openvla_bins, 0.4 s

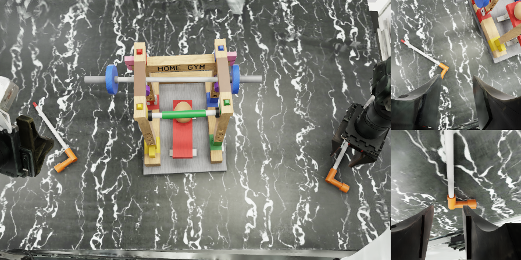R 341 56 784, 2 40 92, 84 49 -23, 39. L -269 13 582, 28 -49 82, 95 26 -17, 40. Camera 803, 2 -34 -94

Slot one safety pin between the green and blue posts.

128 128 128 129 129 128 108 128 128 128 129 128 128 115
